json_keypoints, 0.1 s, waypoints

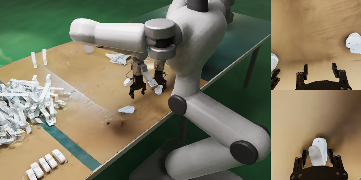R 233 -85 14, 0 0 -100, -93 -35 0, 55. L 260 58 40, 0 0 -100, 20 98 0, 62. Camera -499 892 876, 55 -59 -58, -73 -68 0
{"right": {"points": [233.0, -85.3, 133.9, 268.1, -72.0, 13.9, 198.3, -98.5, 13.8]}, "left": {"points": [259.7, 58.1, 160.5, 267.6, 98.4, 40.5, 251.5, 18.3, 40.4]}}

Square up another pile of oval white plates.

{"right": {"points": [231.4, -85.1, 132.6, 256.7, -76.0, 12.5, 205.7, -94.6, 12.6]}, "left": {"points": [259.6, 57.3, 160.7, 267.7, 97.7, 40.9, 250.9, 17.6, 40.6]}}
